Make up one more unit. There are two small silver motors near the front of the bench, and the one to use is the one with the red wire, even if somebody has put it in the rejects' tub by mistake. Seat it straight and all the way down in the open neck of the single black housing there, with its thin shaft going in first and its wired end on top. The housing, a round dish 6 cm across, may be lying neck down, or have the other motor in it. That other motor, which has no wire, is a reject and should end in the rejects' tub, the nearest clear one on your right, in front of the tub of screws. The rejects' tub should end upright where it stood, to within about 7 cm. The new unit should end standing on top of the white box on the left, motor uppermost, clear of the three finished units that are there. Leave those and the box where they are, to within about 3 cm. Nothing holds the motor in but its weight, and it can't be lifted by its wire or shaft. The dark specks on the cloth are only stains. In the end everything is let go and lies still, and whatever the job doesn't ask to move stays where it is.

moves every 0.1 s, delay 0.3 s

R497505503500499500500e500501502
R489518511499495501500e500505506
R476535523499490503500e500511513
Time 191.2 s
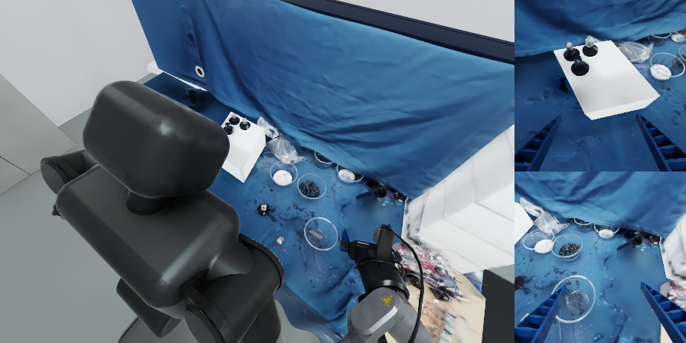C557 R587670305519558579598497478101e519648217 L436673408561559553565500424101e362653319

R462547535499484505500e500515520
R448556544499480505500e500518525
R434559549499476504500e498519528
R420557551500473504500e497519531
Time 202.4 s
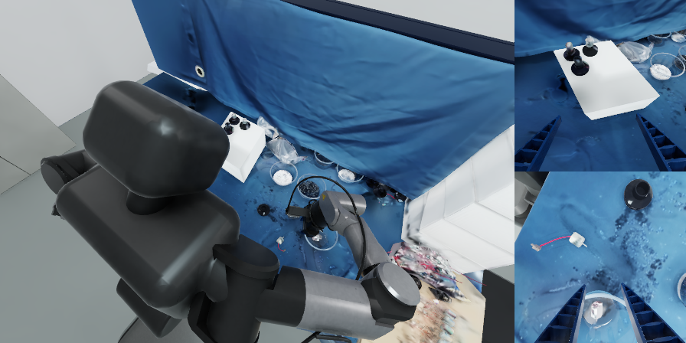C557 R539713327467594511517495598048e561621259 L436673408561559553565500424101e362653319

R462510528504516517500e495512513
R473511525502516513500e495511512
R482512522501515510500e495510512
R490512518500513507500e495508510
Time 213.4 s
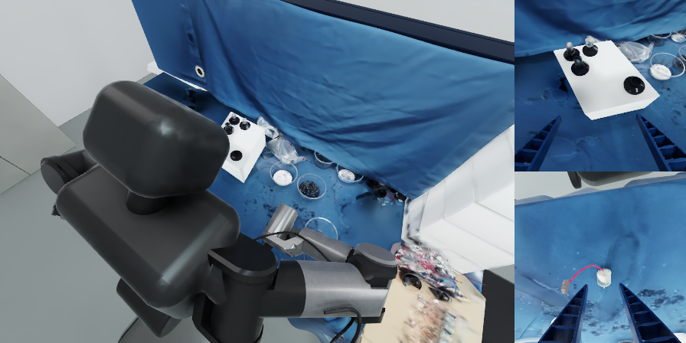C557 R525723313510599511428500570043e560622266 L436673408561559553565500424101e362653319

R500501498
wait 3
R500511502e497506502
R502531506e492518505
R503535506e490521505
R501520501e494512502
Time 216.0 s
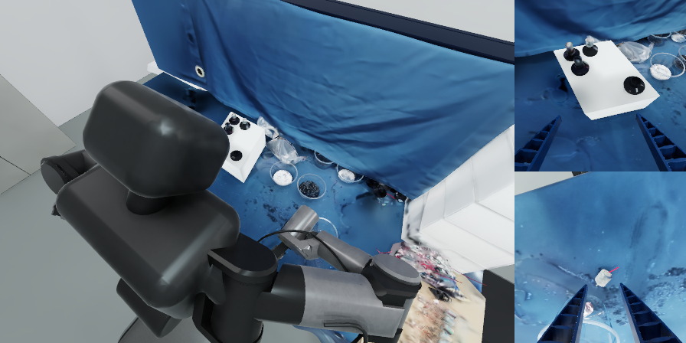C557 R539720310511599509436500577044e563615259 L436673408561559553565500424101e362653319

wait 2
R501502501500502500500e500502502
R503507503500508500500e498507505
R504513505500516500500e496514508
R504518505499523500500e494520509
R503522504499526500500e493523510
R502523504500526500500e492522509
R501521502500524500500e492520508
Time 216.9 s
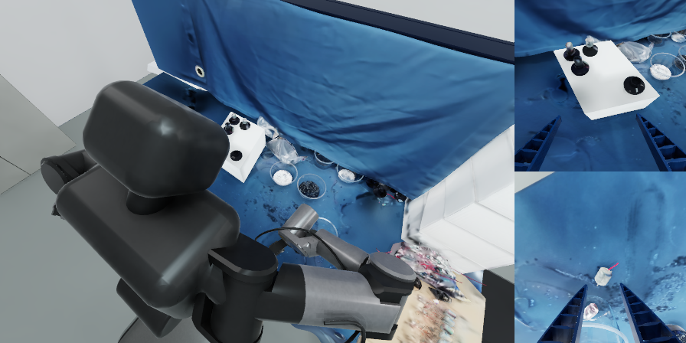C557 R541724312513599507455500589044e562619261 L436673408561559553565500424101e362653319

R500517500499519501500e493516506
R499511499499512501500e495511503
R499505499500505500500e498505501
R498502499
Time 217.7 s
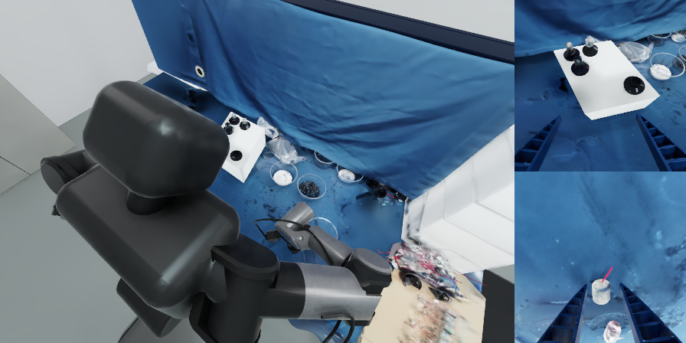C557 R542733314514599502493499600044e558628265 L436673408561559553565500424101e362653319

R499501498
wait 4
R500500500500500500460
R500500500500500500460
R500500500500500500470
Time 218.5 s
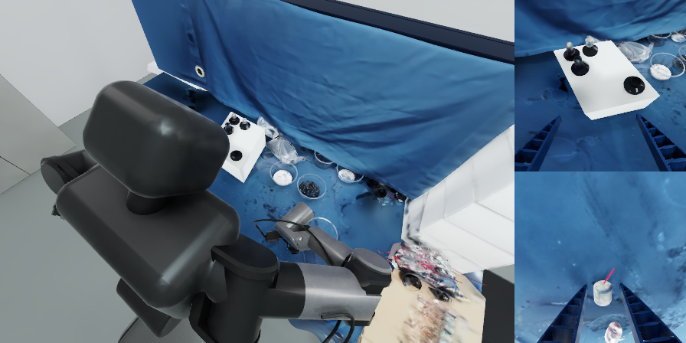C557 R541733313514599501493500600044e558628264 L436673408561559553565500424101e362653319

R500500500500500500478
R500500500500500500478
R500500500500500500478
hold
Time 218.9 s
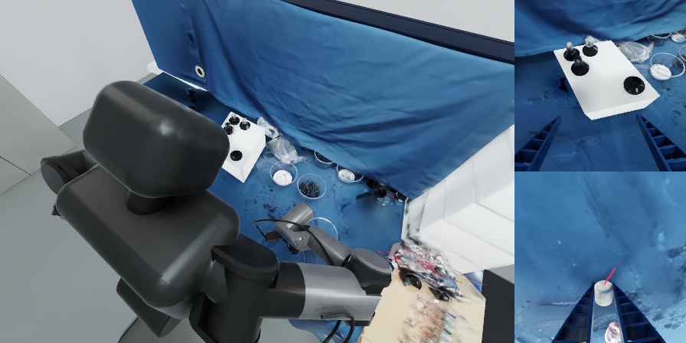C557 R541733313514599501493500600023e559626264 L436673408561559553565500424101e362653319

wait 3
R487485518506505506490e503494498
R464453550519514517490e508481492
R462440560523515519490e510477490
R483463534512507509490e505486495
R499490508502502501490
R501498501
R500498502
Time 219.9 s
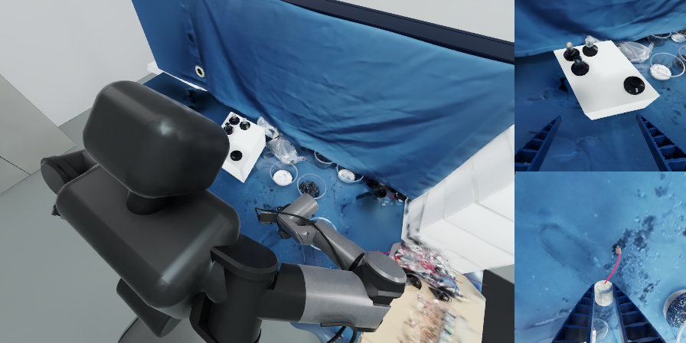C557 R529717330495597522511479597023e561622262 L436673408561559553565500424101e362653319

R501498502
R501498502
R501499502
hold
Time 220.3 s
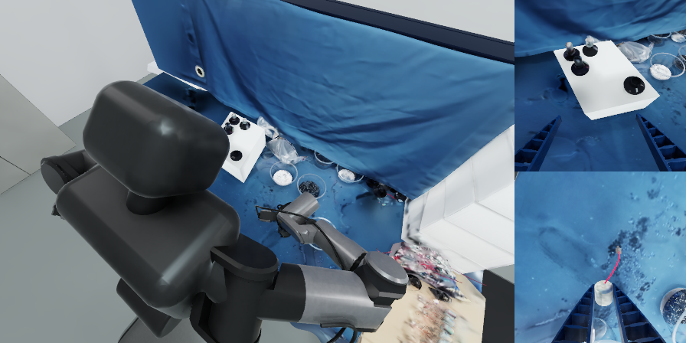C557 R529717329496598521512479597023e561622262 L436673408561559553565500424101e362653319

hold
R492500510503502503490e499504501
R470500535510507511490e493517506
R443496564518514521490e485534512
R423486584522521532490e475547515
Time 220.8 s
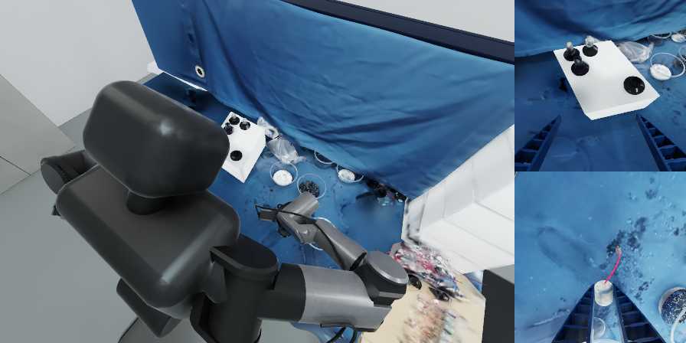C557 R529717330495597523513478597023e560623263 L436673408561559553565500424101e362653319

R416470593524526540490e464554515
R424456590522528545490e456554513
R440449579519527547490e452550510
R462450564516525543490e452541506
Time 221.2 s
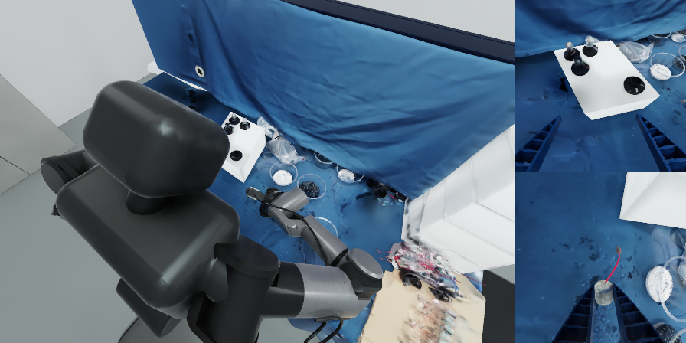C557 R500709365469576557553464577023e550638268 L436673408561559553565500424101e362653319

R480460545511520534490e459530504
R492477524506512521490e474517502
R498493509502505508490e489507500
hold
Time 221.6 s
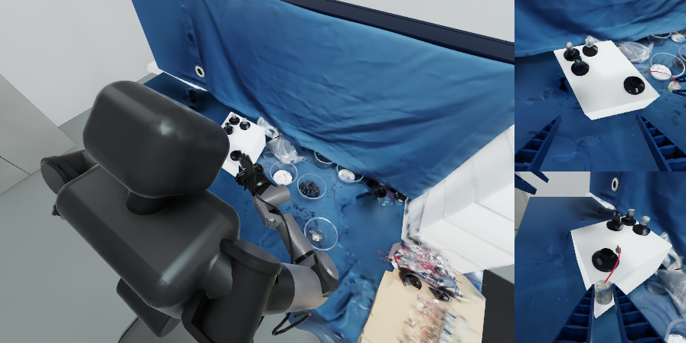C557 R482690390459539582587490548023e536654271 L436673408561559553565500424101e362653319

hold
hold
hold
hold
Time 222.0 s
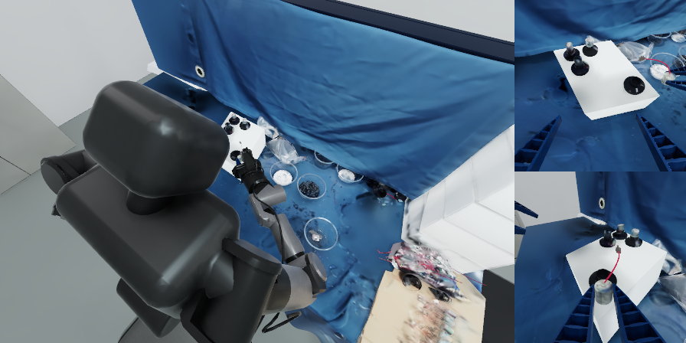C557 R481686395460531586591500542023e530658272 L436673408561559553565500424101e362653319

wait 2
R497500508
R493500516
R491498520
R490498520
R490499519
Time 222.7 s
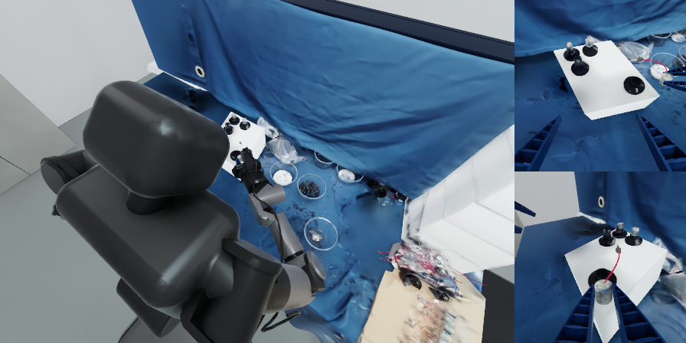C557 R480687398461531587591500541023e528658274 L436673408561559553565500424101e362653319

R489499519
R491501516
R493503513
R496506506
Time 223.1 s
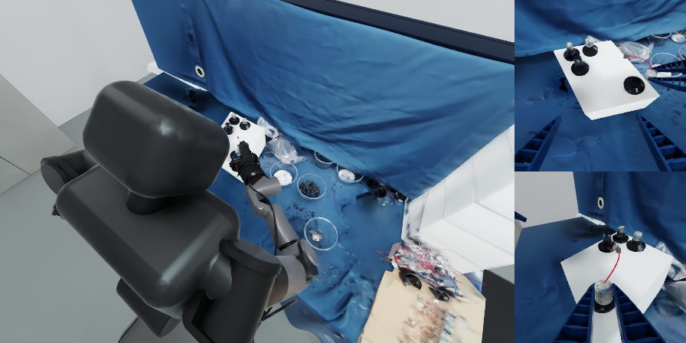C557 R477687405461531587591500541023e526657281 L436673408561559553565500424101e362653319

R497508502
R498507500
R498505500
R498503500
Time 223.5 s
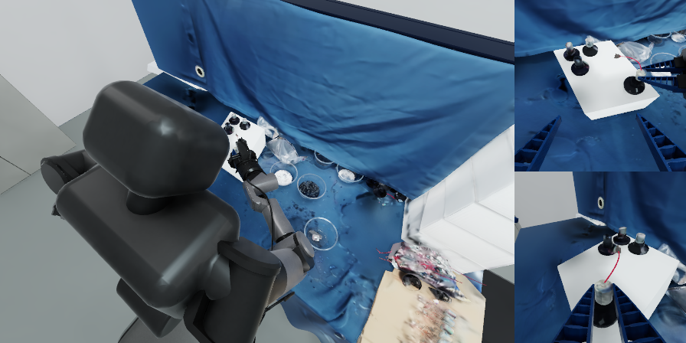C557 R475689409461531587591500541023e523657286 L436673408561559553565500424101e362653319

R498503500
R498502502
R497502502
R497502502
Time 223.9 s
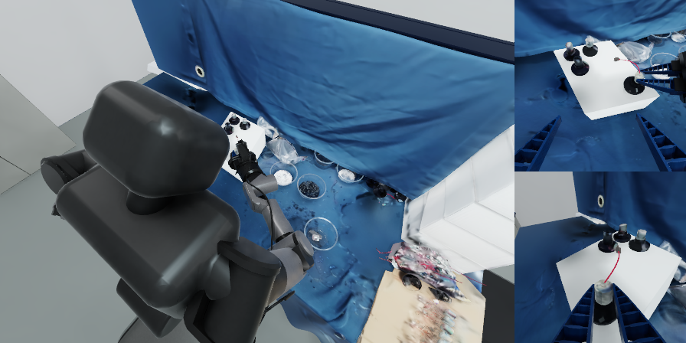C557 R475691409461531587591500541023e523656286 L436673408561559553565500424101e362653319

R498502502e502496505
R499503502e503496505
R499503501
R499502500503499501490
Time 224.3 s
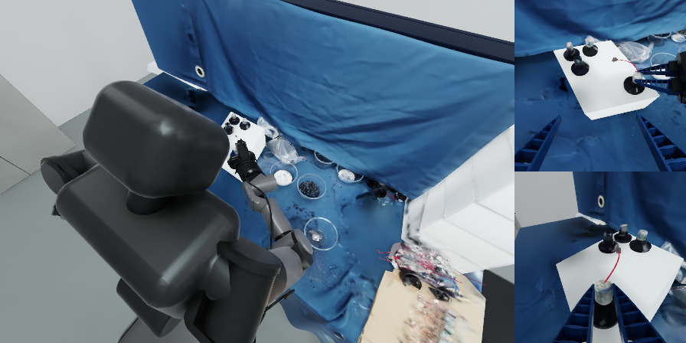C557 R474691410461531587591501541023e523656287 L436673408561559553565500424101e362653319

R499501500505499502490
R501503499505500501490
R501502498505500502490
R500503498505500502490
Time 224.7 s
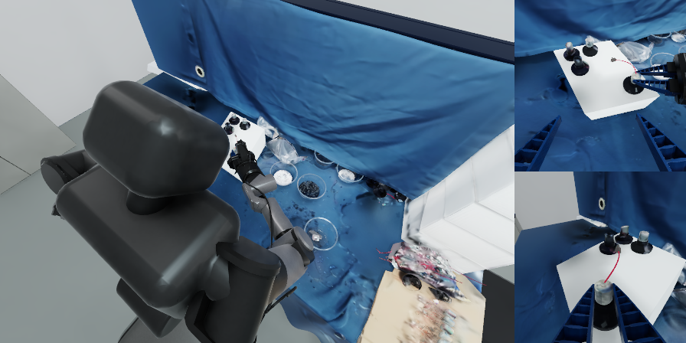C557 R474692410460528587591501542023e523655288 L436673408561559553565500424101e362653319

R500504498505499502490
R500502498505499502490
R500502499505500501490
R500502499503500501490
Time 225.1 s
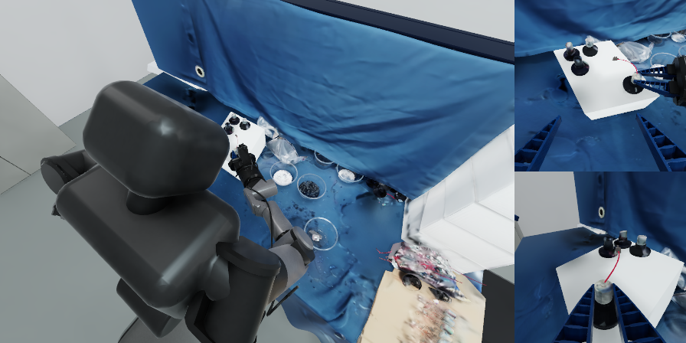C557 R474692410459518589591501541023e523655288 L436673408561559553565500424101e362653319

R498502499
hold
hold
hold
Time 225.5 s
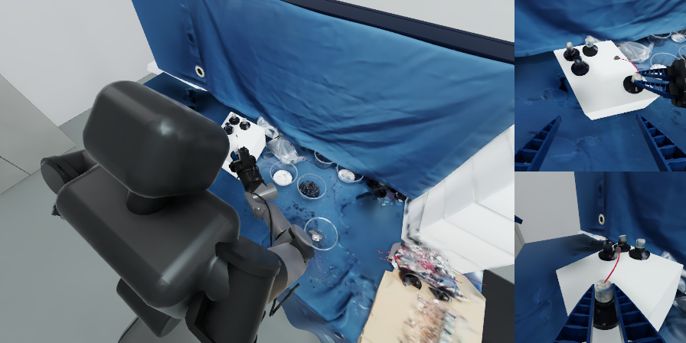C557 R474692410459513590591501541023e523655289 L436673408561559553565500424101e362653319

R499500499500500500518
R499500499500500500518
R500500500500500500515
hold
hold
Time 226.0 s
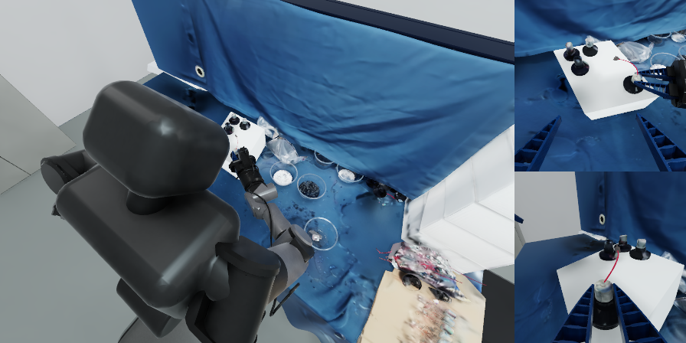C557 R474693410459513590591500542037e523655289 L436673408561559553565500424101e362653319

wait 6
R501498498e502500498
R504494493e506502490
R508490486499500501500e511503481
R513484480e514504472
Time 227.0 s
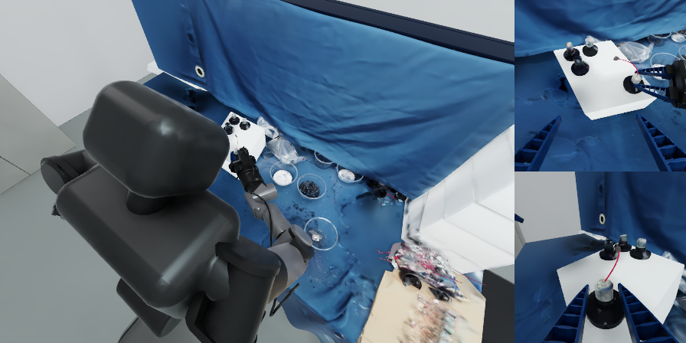C557 R474692410459513590591500542039e524655287 L436673408561559553565500424101e362653319

R514479476e515504467
R514476474e514502466
R513478474e512501468
R510481478501501499500e509500473
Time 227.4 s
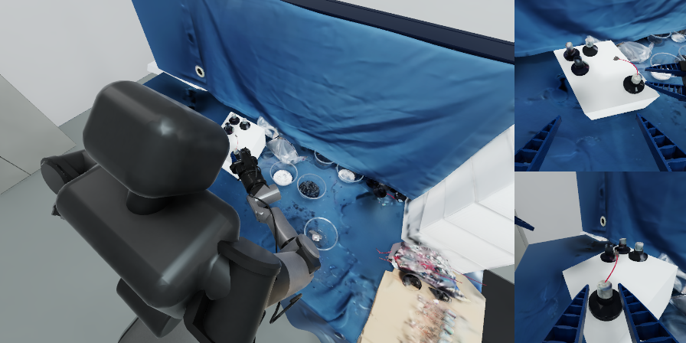C557 R477685402458513590591501542039e528656279 L436673408561559553565500424101e362653319

R506489485e504501482
R504496493e502500492
R503501498
R502501500
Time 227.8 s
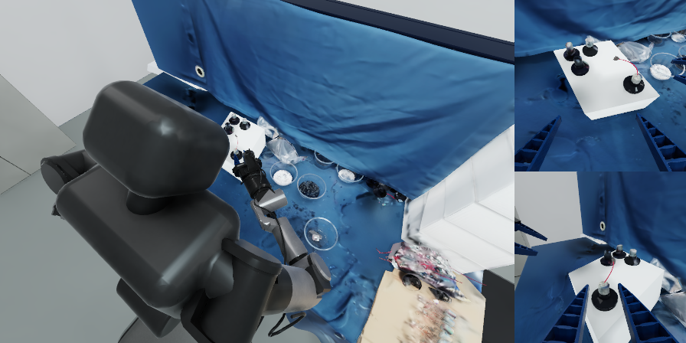C557 R481677394459513590591500542039e533656270 L436673408561559553565500424101e362653319

hold
hold
hold
hold
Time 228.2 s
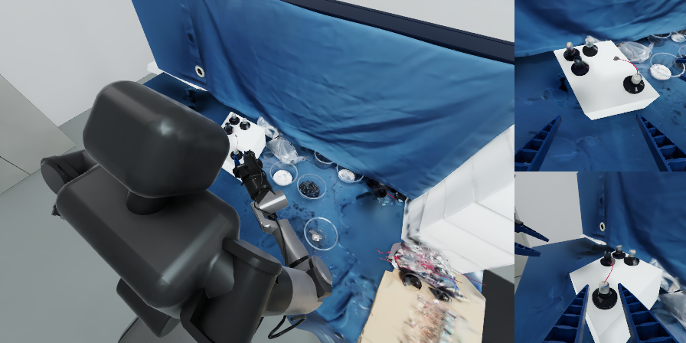C557 R481677393459513590591500542039e533656268 L436673408561559553565500424101e362653319

hold
hold
hold
hold
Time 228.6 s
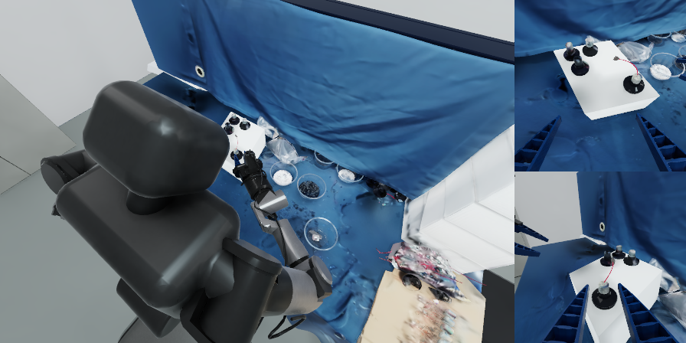C557 R481677394459513590591500541039e533656268 L436673408561559553565500424101e362653319

hold
hold
hold
hold
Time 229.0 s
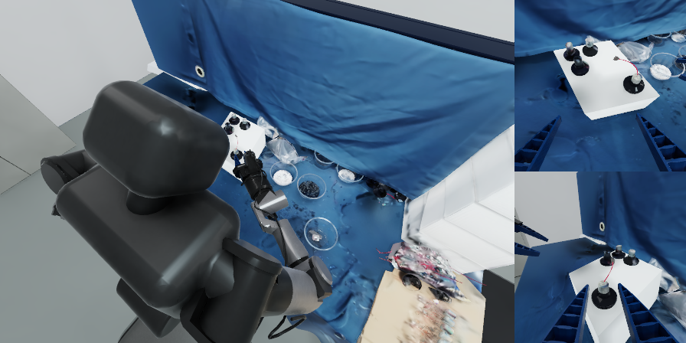C557 R481677393459513590591500541039e533656268 L436673408561559553565500424101e362653319

done
